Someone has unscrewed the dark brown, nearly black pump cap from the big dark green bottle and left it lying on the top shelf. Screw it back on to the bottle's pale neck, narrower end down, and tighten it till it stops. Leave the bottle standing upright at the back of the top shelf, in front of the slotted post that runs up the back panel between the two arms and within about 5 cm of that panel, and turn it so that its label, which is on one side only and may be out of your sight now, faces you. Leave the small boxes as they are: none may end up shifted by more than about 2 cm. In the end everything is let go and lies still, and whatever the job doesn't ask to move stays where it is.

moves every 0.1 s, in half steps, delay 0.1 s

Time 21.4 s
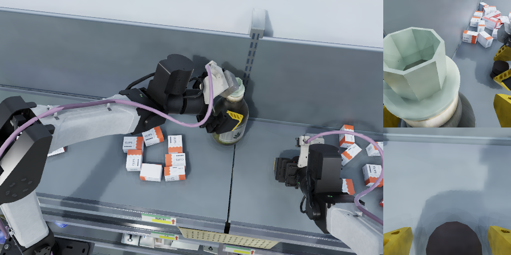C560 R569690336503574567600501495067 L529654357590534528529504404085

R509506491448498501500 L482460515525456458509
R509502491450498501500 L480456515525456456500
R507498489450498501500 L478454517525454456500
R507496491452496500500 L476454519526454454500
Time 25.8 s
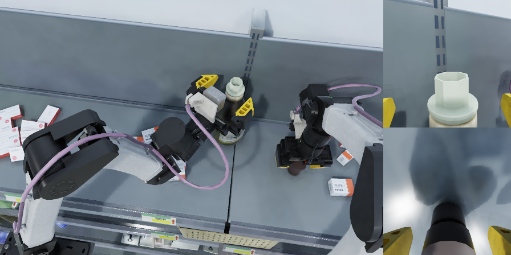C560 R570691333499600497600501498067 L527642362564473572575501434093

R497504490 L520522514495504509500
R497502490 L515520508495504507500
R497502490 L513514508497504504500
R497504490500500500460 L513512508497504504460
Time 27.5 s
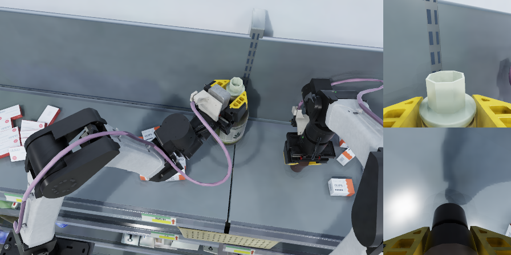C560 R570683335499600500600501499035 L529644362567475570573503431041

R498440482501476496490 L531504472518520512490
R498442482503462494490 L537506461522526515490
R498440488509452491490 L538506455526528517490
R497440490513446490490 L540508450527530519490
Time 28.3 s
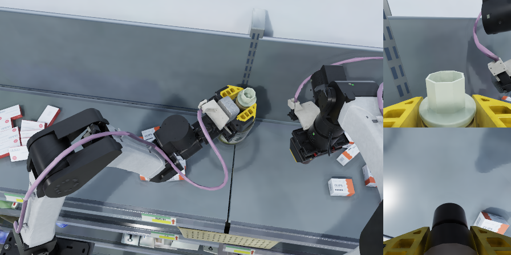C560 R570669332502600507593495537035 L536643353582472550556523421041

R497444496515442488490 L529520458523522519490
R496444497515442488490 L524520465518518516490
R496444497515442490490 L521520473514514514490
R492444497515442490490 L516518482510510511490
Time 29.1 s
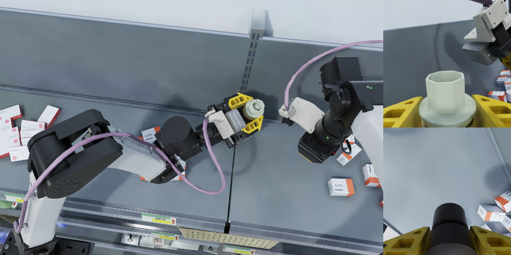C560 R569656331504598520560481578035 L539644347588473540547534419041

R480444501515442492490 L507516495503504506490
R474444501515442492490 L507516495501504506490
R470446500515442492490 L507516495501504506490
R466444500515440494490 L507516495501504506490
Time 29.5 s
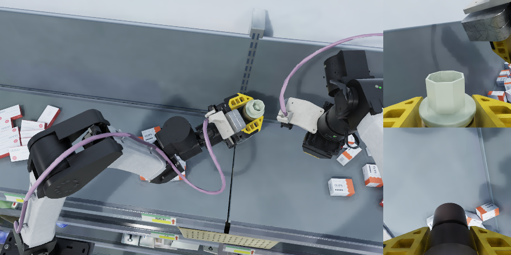C560 R567650332502596527536474590035 L539644347588473539547534418041

R466446500515440494490 L507516495501504506490
R466446500515442494490 L507516495501504506490
R462446501515442494490 L507516495501502506490
R460444501515442494490 L508516497
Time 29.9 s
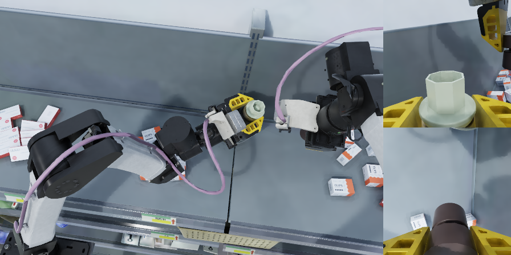C560 R563643333498595532510468594035 L539644347588473538546535418041

R460446501515440494490 L506514499
R460448501513440494490 L504514501
R458452502511442494490 L504514501
R452460504509442493490 L504514501
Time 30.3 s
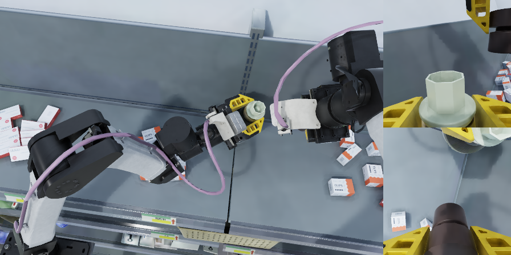C560 R559635335492592538484461591035 L539644347589473538546536418041

R444468507505442491490 L504514501
R437480510502444488490 L504514501
R435484513500448486490 L504514501
R450492507499462490490 L504514501
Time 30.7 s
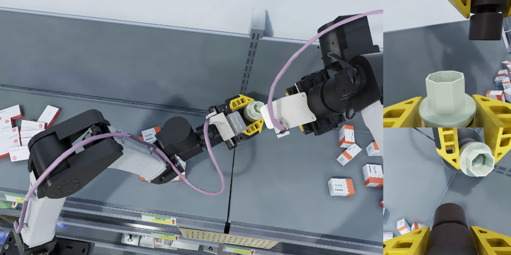C560 R550631338486592537457461582035 L540644346589473538545536418041

R460496505496470488490 L503514504
R468498502496476488490 L503512504
R466496504498476488490 L503512504
R472498502499480490490 L503512504
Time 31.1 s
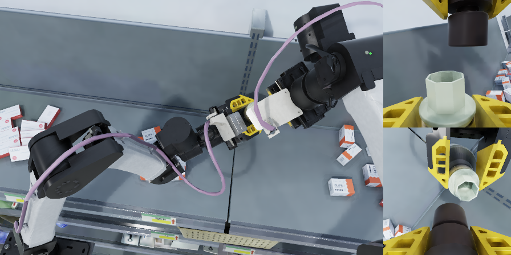C560 R543630339486593533444465575035 L540644346589473537545536419041

R480498501499484490490 L503512504
R482498500499486492490 L503512504
R482498502499486492490 L503512504
R480498503499486492490 L503512504
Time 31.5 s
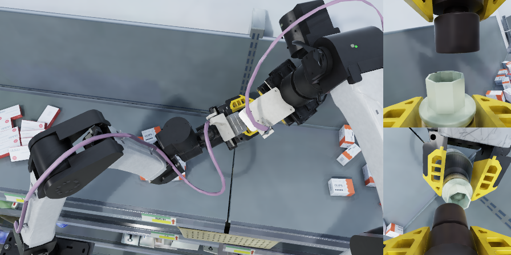C560 R541630340487594532437467571035 L540644346589473537545536419041

R480498503499488492490 L503512504
R486498500499490494490 L503512504
R492498497499494496490 L503512504
R496498497 L503512504
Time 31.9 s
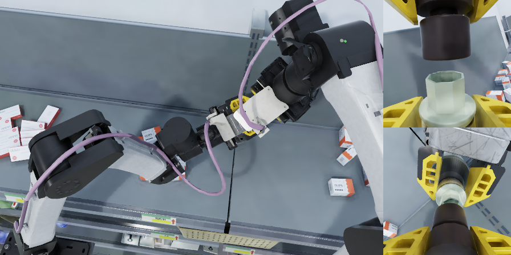C560 R539630341488594530433469568035 L540644346589473537545536419041

R496498497 L503512504
R496498497 L502512502
R496498497 L502512502
R496498497 L502512502
R496498497 L502512502
R496498497 L502512502
R496498497 L502512502
R496498499 L502512502
L502512502
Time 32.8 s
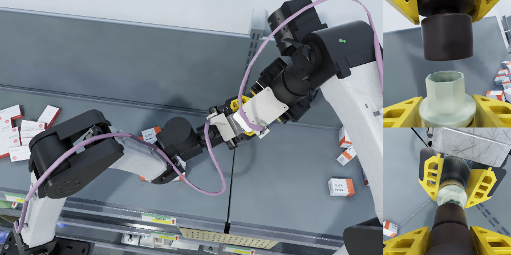C560 R538630340488595530432470567035 L540644346589473537545536419041

L502512502
L502512502
L500512502
R500498500500500498490 L500512502
R498500502499502496490 L500512502
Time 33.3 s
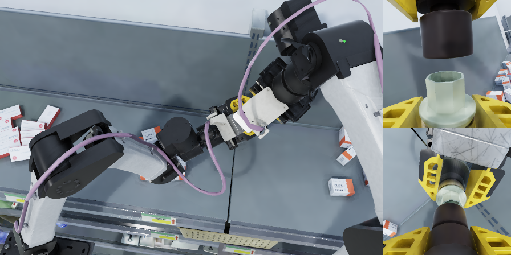C560 R538630340488594531432470567035 L540644346589473537545536419041

R498502502 L500512502
R499508504 L500512502
R501514506 L500512502
R499520506 L500512502
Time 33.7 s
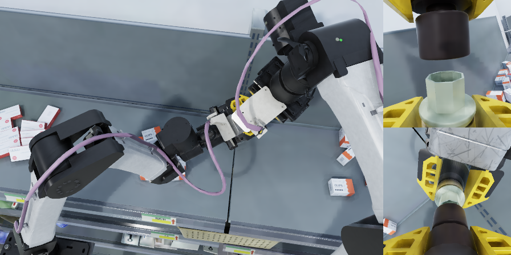C560 R538630341490595531431471567035 L540644346589473537545536419041

R499526508 L500512502
R497528510 L502510502
R496524513 L502510500
R495524511 L502510500
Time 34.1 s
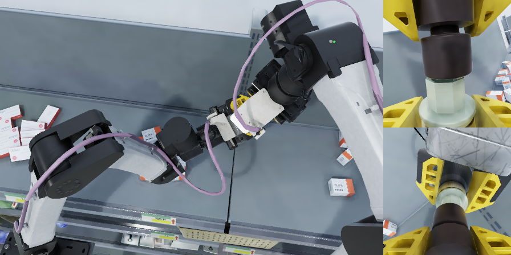C560 R538633342491595530431472567035 L540644346589473537545536419041

R497522504499514506490 L502510500
R498516502497526510490 L500510502
R498512500496550519490 L500510502
R498510500493568525490 L500510502
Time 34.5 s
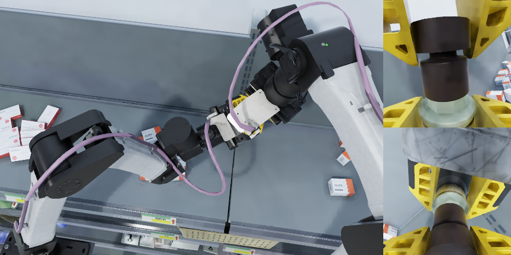C560 R537636343491595530438471573035 L540644346589473537545536419041

R498510500492580529490 L502510500
R500510500490588534490 L502510500
R498514502490590534490 L502510500
R498516502488592534490 L502510500
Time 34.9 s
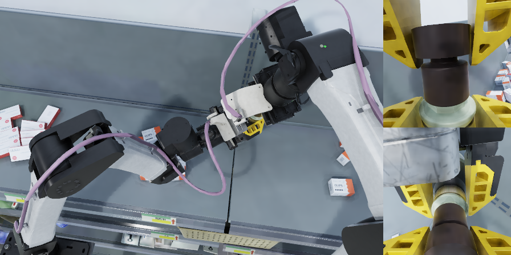C560 R537637344490595531473468591035 L540644346589473537545536419041

R499518504488594534490 L502510500
R499522504486594534490 L500508502
R497524504486594534490 L500508502
R497526506486594534490 L500508500
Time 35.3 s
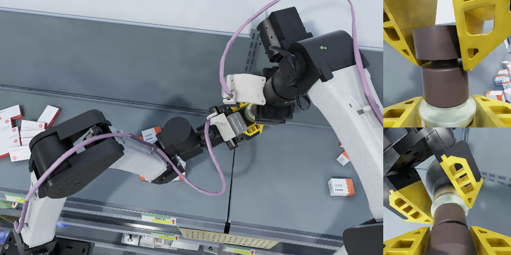C560 R537637344490594531517471594035 L540644346589473537545536419041

R497528506487596536490 L502506500
R497530506485596536490 L500508500
R497532506485596536490 L500508500
R497534506482594535490 L500508500
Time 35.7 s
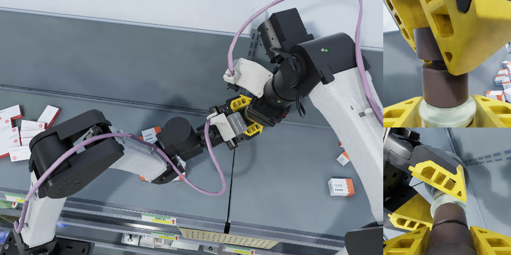C560 R537637344489594533559480578035 L540644346589473537545536419041

R495536509482594535490 L500508500
R495536509482594535490 L500508500
R495536511482594535490 L500508502
R493536511485594536490 L500508502
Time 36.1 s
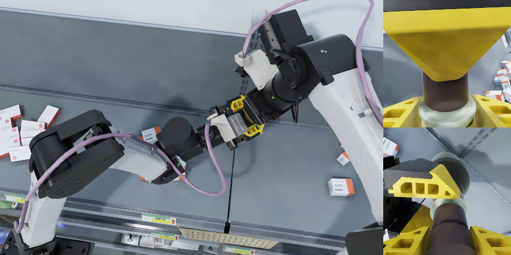C560 R538638343489594532589494546035 L540644346589473536544538419041

R494534513485594536490 L499508504
R494534513484594534490 L499506504
R493530511484594534490 L499506504
R493528509485594536490 L499506504
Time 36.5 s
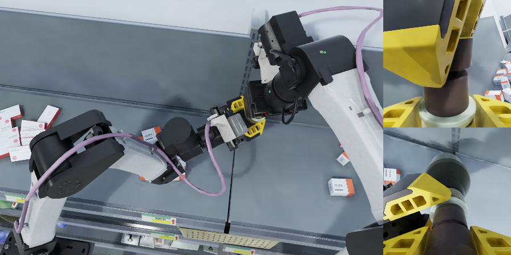C560 R538639344489594533599510506035 L540644346589473536544538419041

R493528509485596536490 L499506504
R491530509485596536490 L499506504
R491530511485596536490 L499506504
R491530511483596537490 L499506504
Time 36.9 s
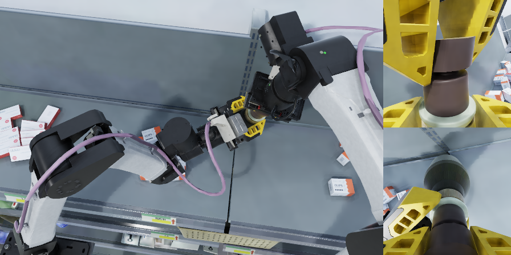C560 R538639344489594534590523464035 L540644346589473536544538419041

R491530509483596537490 L499506504
R491532511483598539490 L499506504
R491534509483598539490 L499506504
R491534509483600539490 L499506504
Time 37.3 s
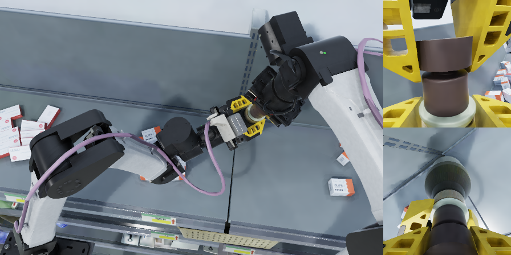C560 R538639344490593534564533431035 L540644346589473536544537418041

R491534509483602541490 L499506504
R500500500500500500490 L499506504
R500500500500500500490 L499506504
L499506506
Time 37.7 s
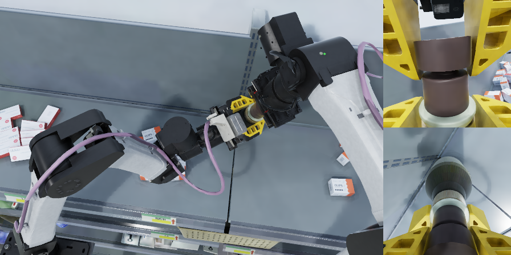C560 R538639344490593534547535419035 L540644346589473536544537418041

L499506504
R498500500499508504490 L499506504
R498500500497516508490 L499506504
R498502500497524510490 L499506504
R498500500496532513490 L499506504
R498500500496530513490 L499506504
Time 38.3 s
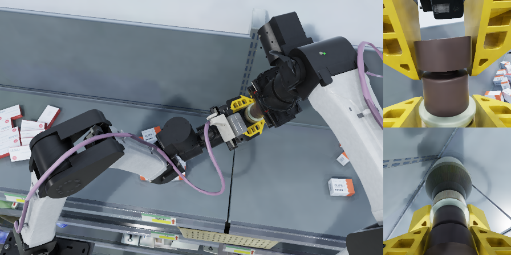C560 R538639344490593534546535418035 L540644346589473536544537418041

R498500500496528513490 L499506504
R498500500498526512490 L499506506
R498500500498526512490 L499506506
R498500500498526512490 L499506506
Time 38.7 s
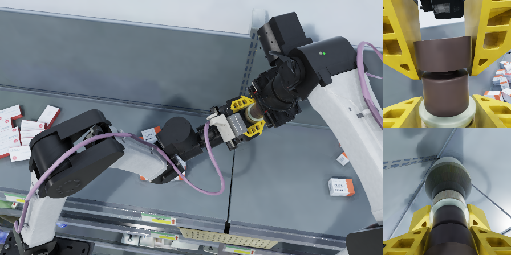C560 R538639343490594534544535417035 L540644346590473535544537418041

R498500502498524512490 L499506506
R498500502498524512490 L499506506
R498500502498524512490 L499506506
R498500502497524510517 L500502502498498500490
R498500502497524510517 L500500500500500500490
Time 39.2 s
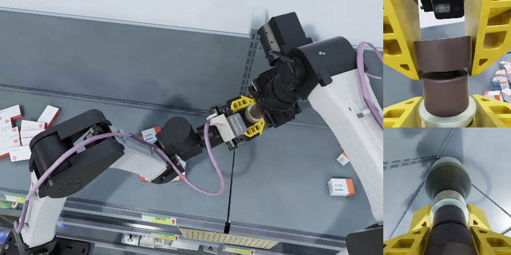C560 R538639343490594534543535417035 L540644346590473535543537418041

R500490498499510506516
R501480494502490498500
R508460487503486496500 L500496500500500498490
R515448480503490496500 L500490500502500498490
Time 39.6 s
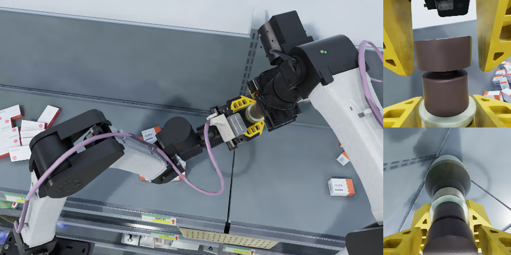C560 R538637343489594534541535416051 L540644346590473535543537418041

R536450467505494493500 L499484504499500494490
R557458456507496489500 L495480509497502492490
R578472447510498485500 L492476519493504491490
R591474444516500484500 L493470521488506487490
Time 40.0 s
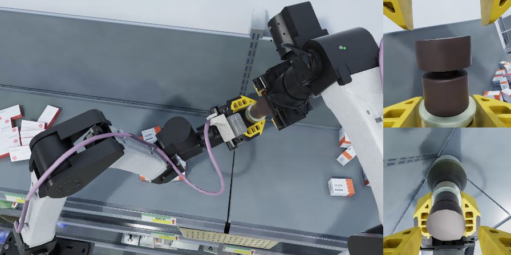C560 R542630338490593536545536418051 L540644346590473535544537418041

R592482448516500482500 L490466528486506486490
R591484456518498482500 L488464530484508484490
R588488462517498480500 L488460532484510484490
R586492466517496480500 L488458530484512482490
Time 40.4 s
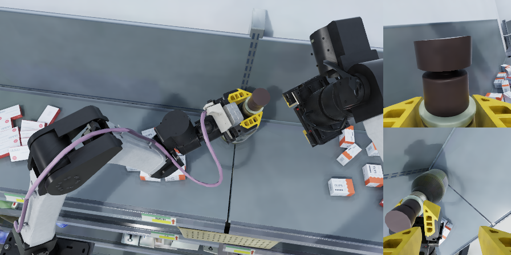C560 R556628329496591541547538420051 L539643352589474538544527414041

R584488467520496481500 L488456530485512482490
R587486468522496481500 L488454528487514479490
R583484469522494481500 L487450526489514479490
R571486474520492483500 L484452532489512479490
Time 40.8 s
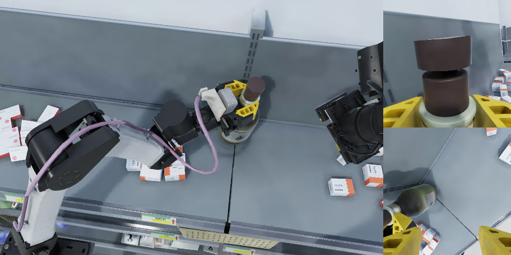C560 R570626321504588547549539422051 L537643357589475537542514410041

R560486480520490485500 L482454535489512479490
R535492493515490490500 L484454530491510481490
R517494504511490492500 L487454522498508482490
R504494512509492495500 L491454509504506485490
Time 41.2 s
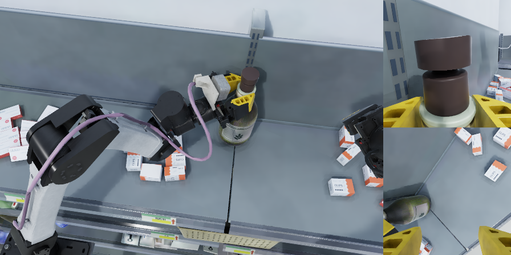C560 R577625317507586551552541425051 L536643362590475537538502408041

R502496512508496497500 L493452505508504485490
R504496512508498497500 L492452503510502487490
R504496512508500499500 L494452503510502487490
R504496512508500499500 L494454501510502487531
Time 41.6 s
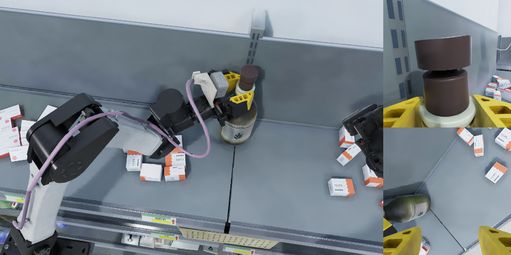C560 R577625317507585552554540426051 L536643362590475536538501407041

R504496512508500499500 L494452501510502487531
R503496510508500499500 L494452501510500487527
R504498512508500499500 L490430497516500482500
R504496512508500499500 L485410496521500477500
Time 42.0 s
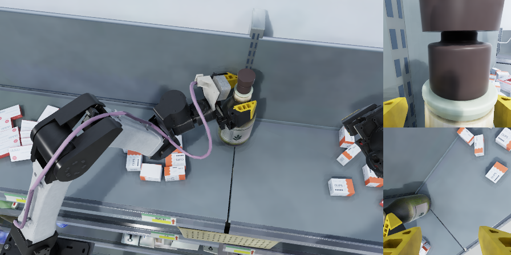C560 R577625317507585552554541426051 L537650363591482537538498407071

R505496509508500499500 L485404494523500475500
R505496509508500497500 L485402494523500475500
R505496509508500497500 L472400490523500475500
R503496510508500497500 L457400483523500475500
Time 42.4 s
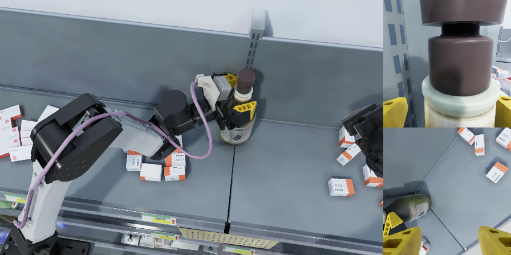C560 R577625317506585552554541426051 L537650363591483537538498407071

R505496509508502499500 L432396473523500475500
R505496509508502499500 L411382465525500475500
R505498509508502499500 L424364474529500472523
R505496509508502499500 L449350482534500467523
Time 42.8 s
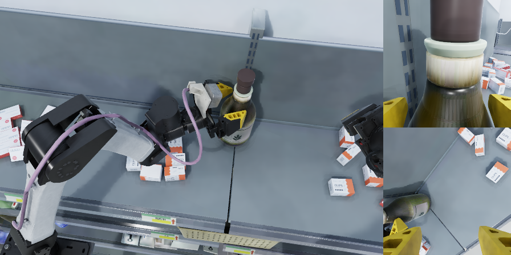C560 R577625317506585552554541426051 L528655360592490538538495408081

R505496509508502499500 L472354486534502465512
R505496509508502499500 L460364469529504476500
R505496509508502499500 L440362459524504487500
R505496509508502499500 L443362463526502484500
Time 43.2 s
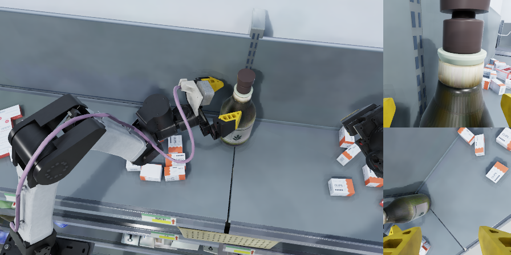C560 R577625318506585552554541426051 L524653359592492538538495408093

R503496508508502499500 L460362475530502480500
R503494506506500499500 L462382475523502493500
R503496504 L456402470515504508500
R502496502 L454394470517504504500
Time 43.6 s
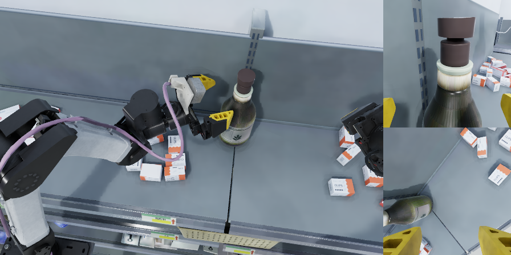C560 R577625318507584554554542427051 L520648357592496538538496408093

L456382472518504502500
L462406473517504504500
L466420474513504506500
L469416478517504504500
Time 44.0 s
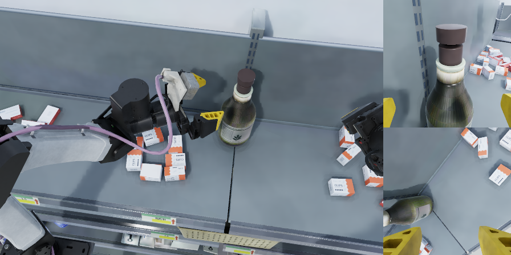C560 R577625319506584554554542427051 L514644353592509537538496408093

L473412481518504498500
L476404483522504495500
L480394486523504491500
L480386486525504489500
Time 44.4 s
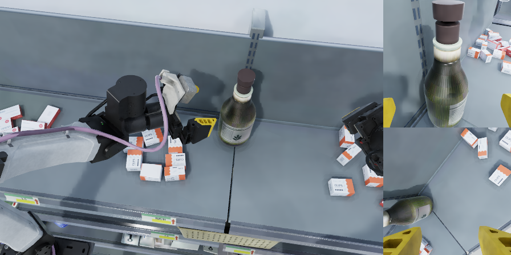C560 R577625319507584554554543428051 L510648351591523536538495408093

L485378490526504486500
L489376493530504482500
L496378499531504478500
L498380500531504474500
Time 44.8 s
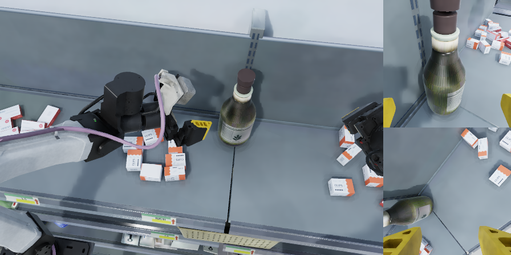C560 R577625319507584554554543428051 L508648349589529535538495407093

L500378502533504471500
L500374502533504471500
L502374502533504471500
L502374502535504471500
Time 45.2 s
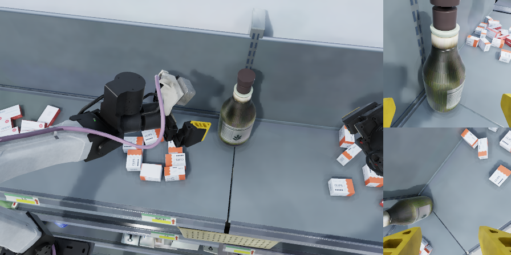C560 R577625319507584554554543428051 L508648349589530534538495408093

L503370504534504469500
L503370504534504469500
L503370504534504469500
L503370504534504469500
L503370504534502469500
L503370504534502469500
L502376502533502471500
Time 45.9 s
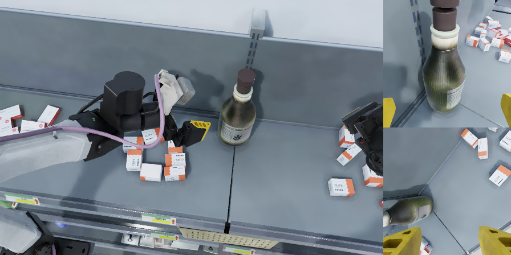C560 R577625319507584554554543428051 L508646349589528535537496407093

L502390502531502474500
L502396502529502474500
L502398502529502474500
L502398502529502474500
L502398502529502474500
L502398502529502474500
L502398502529502474500
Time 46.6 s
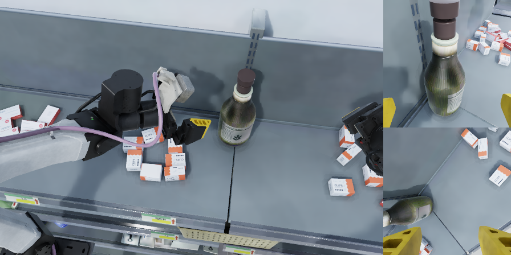C560 R577625319507584554554543428051 L508644349590527535537497407093

L502404502527502476500
L504422503523502479500
L504450503516502486500
L503472504511500490500
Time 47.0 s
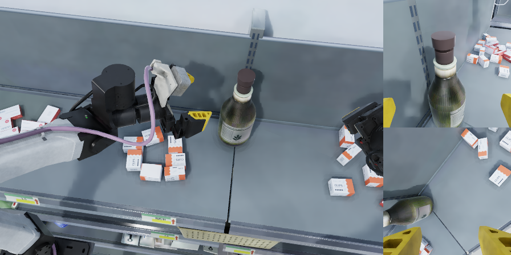C560 R577625319507584554554543428051 L508635349592517536536502407093

L503480504507500493500
L503480504507500493500
L503480504507500493500
L503480504507500493500
L503480506507500493500
L503480506507500493500
L503482504507500493500
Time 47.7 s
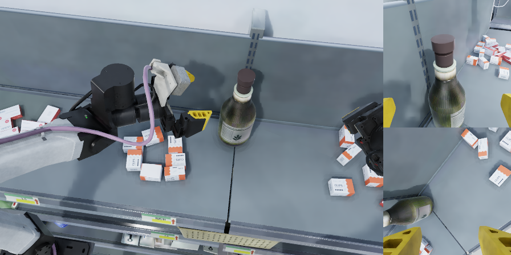C560 R577625319507584554554543428051 L508634349592516536536502407093

L503484504505500493500
L503486504505500495500
L503488504505500495500
L503488504505500495500
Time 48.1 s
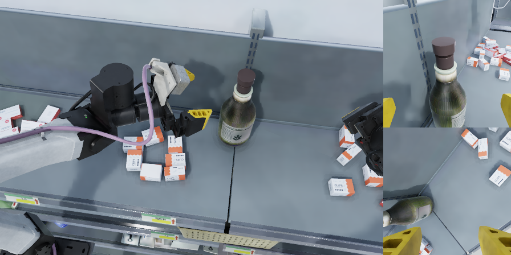C560 R577625319507584554554543428051 L508634349592515536536503407093

L503488504505500495500
L503488504505500495500
L503488504503500496500
L502490502
L502494502
hold
